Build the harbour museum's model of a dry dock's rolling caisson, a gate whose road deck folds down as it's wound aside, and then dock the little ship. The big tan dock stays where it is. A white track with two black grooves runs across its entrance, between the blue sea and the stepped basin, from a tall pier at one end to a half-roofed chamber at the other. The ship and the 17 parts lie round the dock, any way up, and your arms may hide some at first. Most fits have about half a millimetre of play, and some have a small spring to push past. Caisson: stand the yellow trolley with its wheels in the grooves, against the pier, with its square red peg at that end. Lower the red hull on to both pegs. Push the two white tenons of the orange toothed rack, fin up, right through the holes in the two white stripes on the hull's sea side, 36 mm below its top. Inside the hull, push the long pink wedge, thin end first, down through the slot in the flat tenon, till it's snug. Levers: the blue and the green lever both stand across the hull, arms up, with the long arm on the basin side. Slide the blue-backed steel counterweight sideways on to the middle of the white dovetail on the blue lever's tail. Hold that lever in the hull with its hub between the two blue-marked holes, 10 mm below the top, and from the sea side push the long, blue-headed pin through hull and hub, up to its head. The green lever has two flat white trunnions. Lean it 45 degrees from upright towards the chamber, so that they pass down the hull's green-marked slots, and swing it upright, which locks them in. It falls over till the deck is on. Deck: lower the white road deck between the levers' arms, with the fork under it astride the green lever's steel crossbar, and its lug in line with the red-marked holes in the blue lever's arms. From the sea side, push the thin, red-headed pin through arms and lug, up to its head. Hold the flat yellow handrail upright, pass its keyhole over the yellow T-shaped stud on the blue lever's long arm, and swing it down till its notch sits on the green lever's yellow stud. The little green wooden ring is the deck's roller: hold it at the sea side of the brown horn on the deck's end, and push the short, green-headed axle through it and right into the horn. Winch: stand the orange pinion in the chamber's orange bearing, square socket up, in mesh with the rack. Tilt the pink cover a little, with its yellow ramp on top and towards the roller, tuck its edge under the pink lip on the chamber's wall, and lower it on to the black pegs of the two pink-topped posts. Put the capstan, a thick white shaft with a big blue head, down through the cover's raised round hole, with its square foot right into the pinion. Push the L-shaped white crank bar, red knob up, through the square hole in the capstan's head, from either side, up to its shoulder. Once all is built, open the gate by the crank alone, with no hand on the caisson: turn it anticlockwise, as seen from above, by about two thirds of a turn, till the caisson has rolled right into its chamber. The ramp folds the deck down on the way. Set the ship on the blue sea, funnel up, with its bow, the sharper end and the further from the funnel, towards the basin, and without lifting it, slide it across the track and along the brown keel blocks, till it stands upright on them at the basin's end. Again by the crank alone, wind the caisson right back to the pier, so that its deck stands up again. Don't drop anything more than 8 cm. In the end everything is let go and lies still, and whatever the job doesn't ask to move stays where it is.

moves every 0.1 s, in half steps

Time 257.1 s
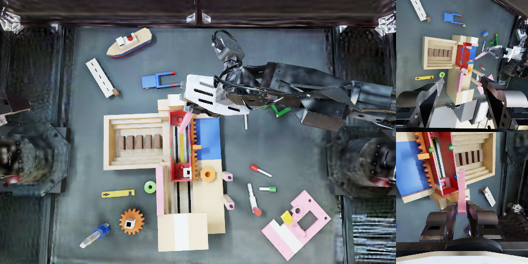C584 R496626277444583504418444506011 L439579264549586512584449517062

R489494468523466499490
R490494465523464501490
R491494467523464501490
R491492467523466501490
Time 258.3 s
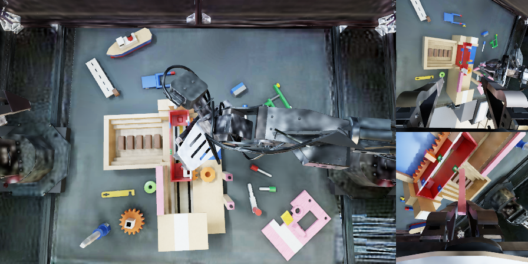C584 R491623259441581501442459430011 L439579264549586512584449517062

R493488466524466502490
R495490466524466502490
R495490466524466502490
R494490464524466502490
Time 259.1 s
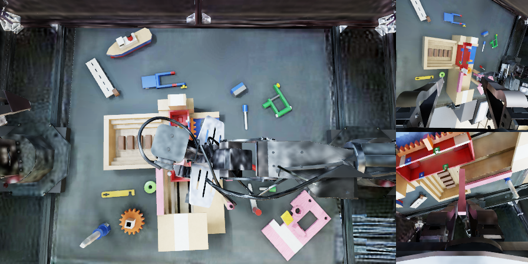C584 R489620247438578500482485403011 L439579264549586512584449517062

R495496466522470503490
R496502468520472504490
R496518474518476502490
R499532477515480501490
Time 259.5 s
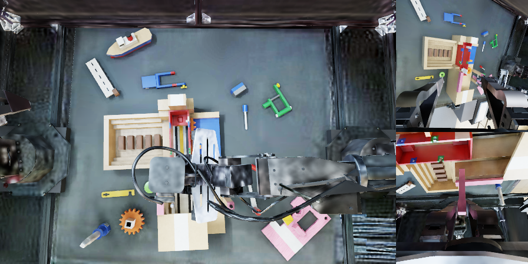C584 R488619242435576498500498400011 L439579264549586512584449517062

R502550487508488499490
R504562492503496495490
R506562498498500494490
R506552498497500492490
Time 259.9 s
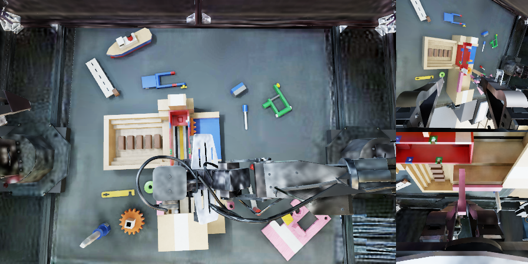C584 R488623240434575498504501400011 L439579264549586512584449517062

R508548499497500492490
R506548500497502492490
R507548502500502494490
R507548502500502494490
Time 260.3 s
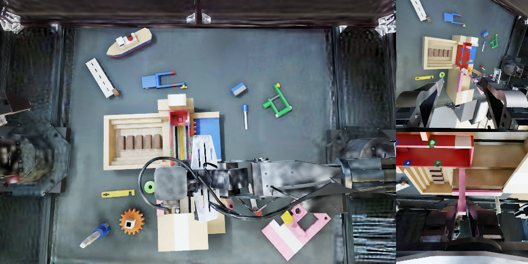C584 R488626240434575498505502400011 L439579264549586512584449517062

R509542501497502492490
R508542499497504492490
R508544499497504492490
R508542499497502492490
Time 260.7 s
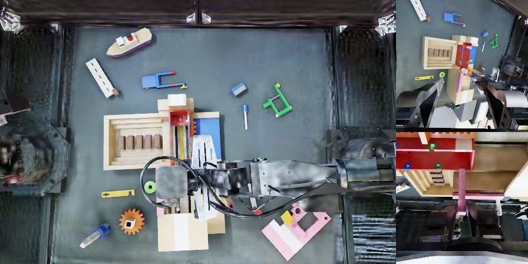C584 R488628240434575498505502400011 L439579264549586512584449517062

R506536500497502492490
R508532499497502492490
R508532499497502492490
R508530499497502492490
R508530499498502494490
R508530499498502494490
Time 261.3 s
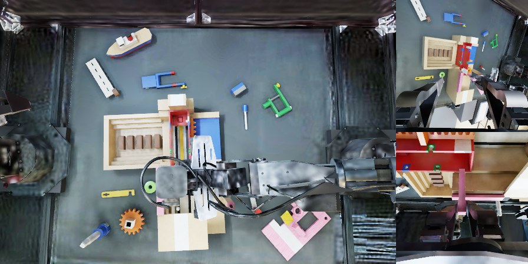C584 R488629240434575498505501400011 L439579264549586512584449517062

R508530499499502492490
R508528499499502492490
R509528501497502492490
R508526499497502492490
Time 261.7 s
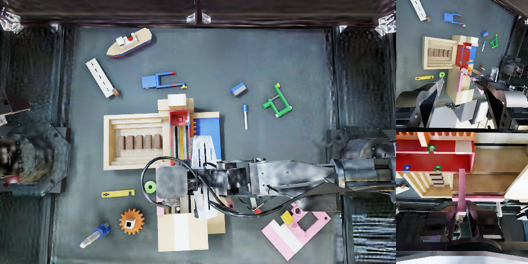C584 R488629240434575498505502400011 L439579264549586512584449517062

R506526498498502494490
R506528500498502494490
R506526500498502494490
R506526500497502492490
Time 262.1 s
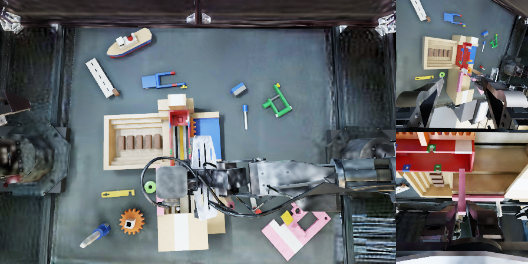C584 R488629240434575498505502400011 L439579264549586512584449517062

R508528499497502492490
R508526499498502494490
R506524500498502494490
R507526502498502494490
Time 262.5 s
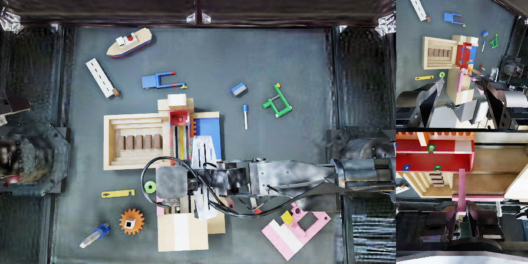C584 R488629240434575498505501400011 L439579264549586512584449517062

R506534500
R506540500499502496490
R509548501499502498490
R509554501
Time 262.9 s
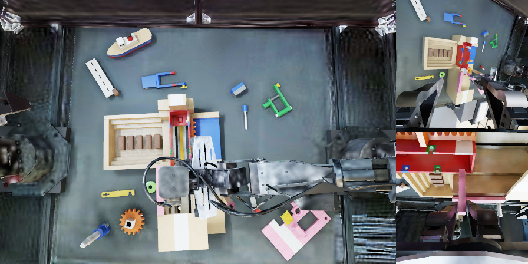C584 R487631240432573498505502400011 L439579264549586512584449517062

R508556499497502497490
R510556499
R510548499496502495490
R513546500498502494490
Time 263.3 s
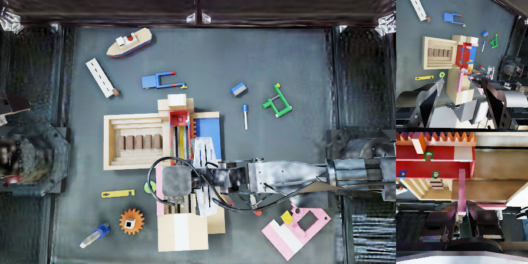C584 R487635240431572498505501400011 L439579264549586512584449517062

R515546499
R513542502498502494490
R515544501497502497490
R517544501
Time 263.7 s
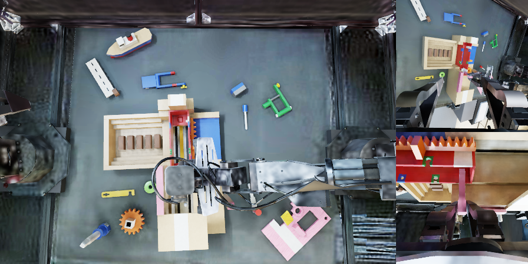C584 R488638240430571497505501400011 L439579264549586512584449517062

R517540501497504497490
R516536503
R513532502499502496490
R515530499
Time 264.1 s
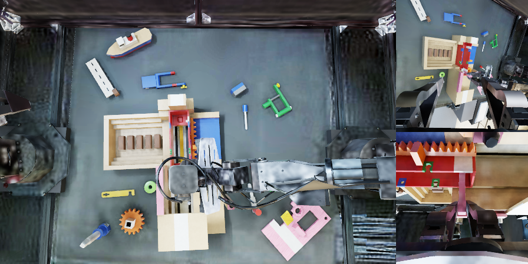C584 R489639240429570498505502400011 L439579264549586512584449517062

R513528500
R513526500
R513526500498502494490
R511524501498502494490
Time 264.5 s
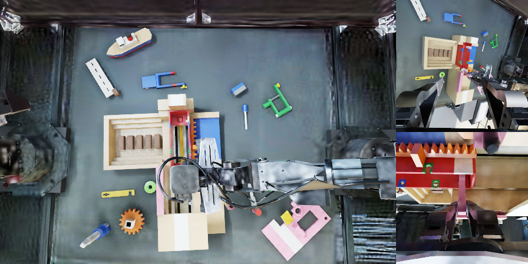C584 R489640240429570498505502400011 L439579264549586512584449517062

R511524501496502495490
R511524501496502495490
R511524501498502494490
R511524503498504494490
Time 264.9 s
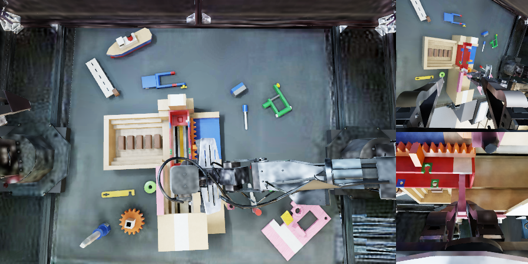C584 R489640240429570497505501400011 L439579264549586512584449517062

R511526503498504494490
R513526500497502492490
R513524500498502494490
R513524500498502494490
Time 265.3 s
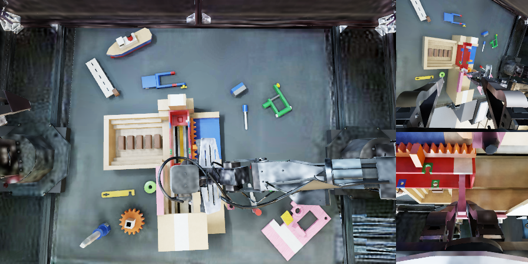C584 R489640240429570498505502400011 L439579264549586512584449517062

R513526500497502492490
R511524501497502492490
R511524501498502494490
R511522501498502494490
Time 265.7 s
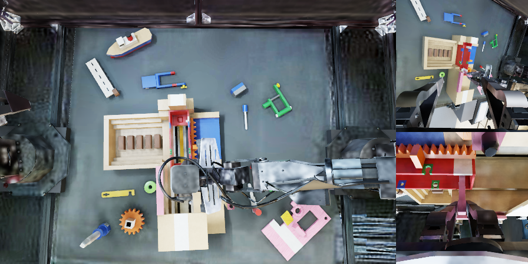C584 R489640240429570498505501400011 L439579264549586512584449517062

R511522501498502494490
R509522501498502494490
R511522501498502494490
R511524501498502494490
R511522501498502494490
R509522501498502494490
R511524501498502494490
R511522501498502494490
R513528500497502492490
R515532501497502492490
R515534501497502492490
R513532502499502492490
R511530503499502492490
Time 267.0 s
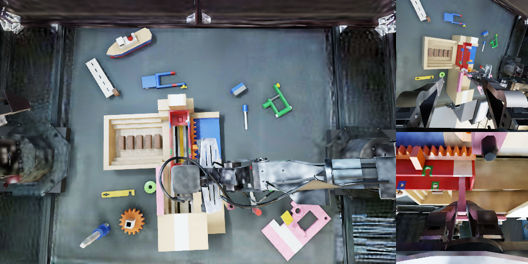C584 R490641240429570498505502400011 L439579264549586512584449517062

R513530502497502492490
R513528500497504492490
R511528503497504492490
R513528500499502492490
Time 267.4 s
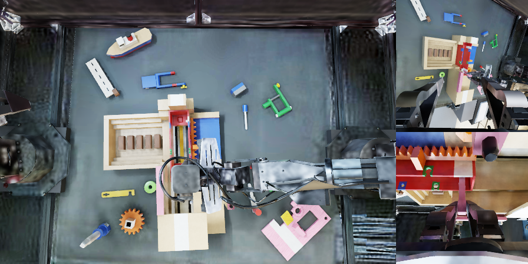C584 R490641240429570498505502400011 L439579264549586512584449517062

R513528500497502492490
R513528500497502492490
R511528501497502492490
R511528501497502492490
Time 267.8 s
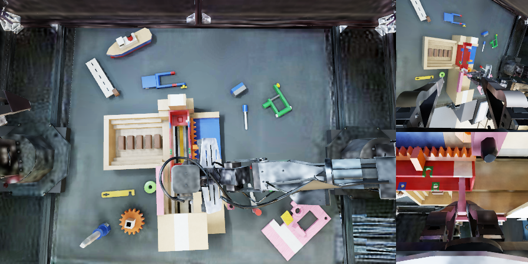C584 R490641240429571498505501400011 L439579264549586512584449517062

R511528501497502492490
R511528501497502492490
R511528501500502494490
R511528503499502492490
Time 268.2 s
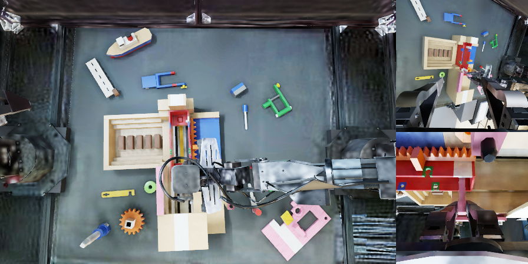C584 R490641240429571498505501400011 L439579264549586512584449517062

R511528501497502492490
R511528501497502492490
R511526501498502494490
R511526501498502494490
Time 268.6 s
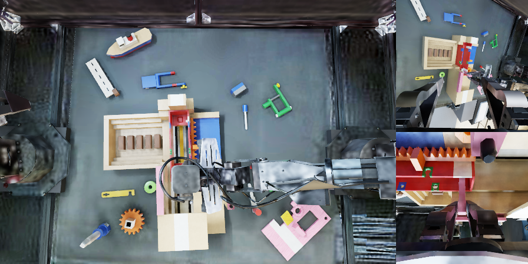C584 R490641240429571498505501400011 L439579264549586512584449517062

R511528501498502494490
R511528501497502492490
R511528501497502492490
R511528503499502492490
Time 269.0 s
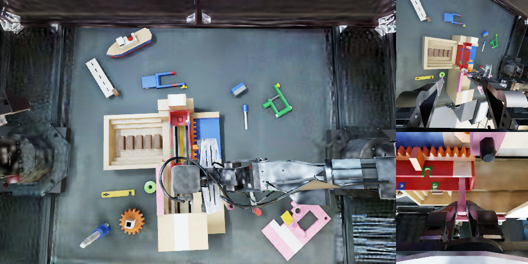C584 R490641240429571497505501400011 L439579264549586512584449517062

R511528503499502492490
R509522501498502494490
R506516500
R506516500
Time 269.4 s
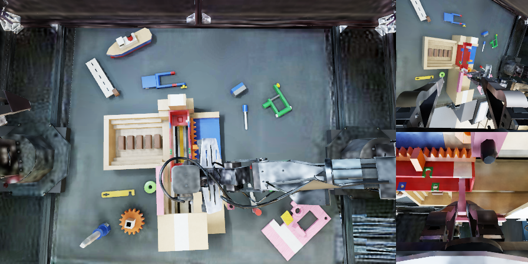C584 R490641240429571497505501400011 L439579264549586512584449517062

R504516501
R504514501
R504514501
R504514501
R504516501
R504514501
R504514501
R504514501
R503514501
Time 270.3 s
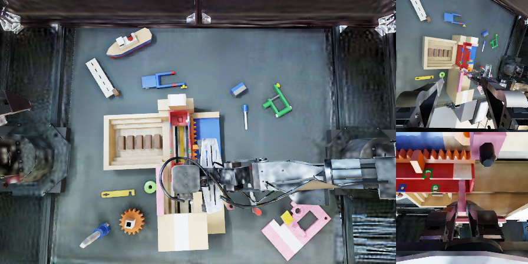C584 R490642240430572497505501400011 L439579264549586512584449517062

R503510501
R503506501
R503504501
R503504501
R503504501
R503506501
R503506501
R503504501
R501504502
R501504502
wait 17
R502502499
R501502497501500502490
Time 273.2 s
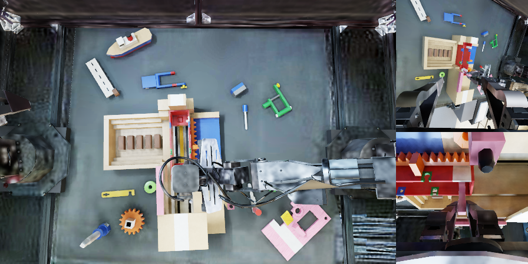C584 R491643240431572497504500400011 L439579264549586512584449517062

R500506500
R499506503
hold
R500502500
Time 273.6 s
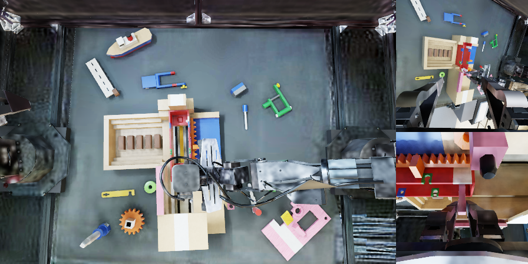C584 R491644240431572498504501400011 L439579264549586512584449517062

R503504501
R502504499
hold
hold
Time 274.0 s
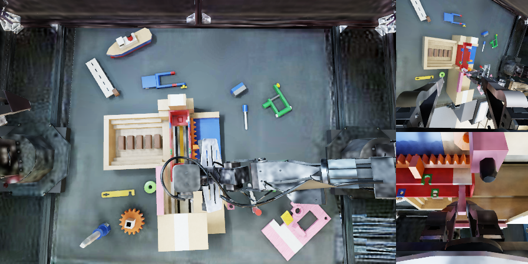C584 R491644240430572498504501400011 L439579264549586512584449517062

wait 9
R500502500
R498502501
R498504501
R498504501
R499504498
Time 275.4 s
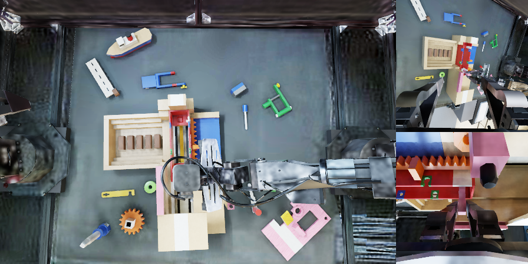C584 R491645240430572498504501400011 L439579264549586512584449517062

R500504500
R500504500
R500504500
hold
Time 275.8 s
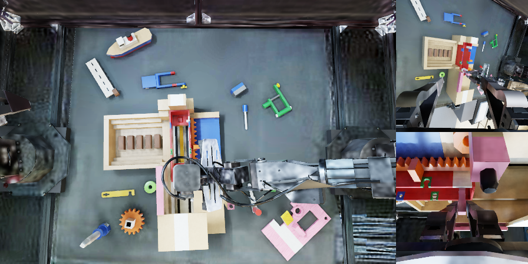C584 R491646240430572498504501400011 L439579264549586512584449517062

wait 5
R500504500
R500508500
R500508500
R500508500
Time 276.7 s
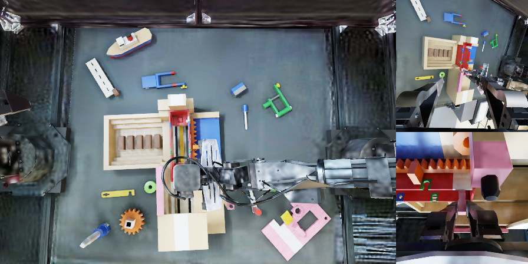C584 R491647240430572498504501400011 L439579264549586512584449517062

R500508500
R500510500
R500508500
R500506500
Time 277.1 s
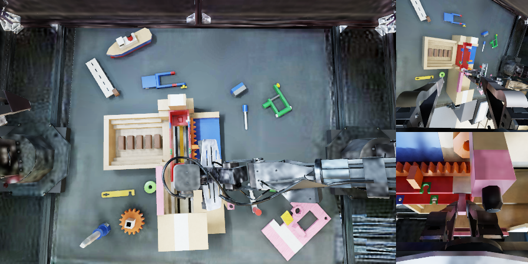C584 R491648240430572498504501400011 L439579264549586512584449517062

R500506500
R500508500
R500508500
R500508500
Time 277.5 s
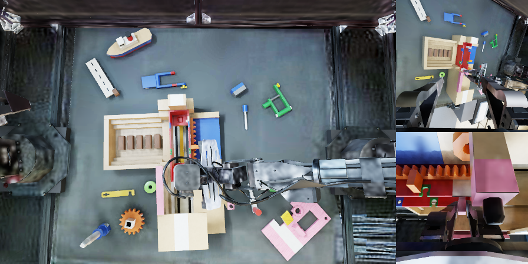C584 R491649240430572498504501400011 L439579264549586512584449517062

R500508500
R500510500
R500506500
R502506499
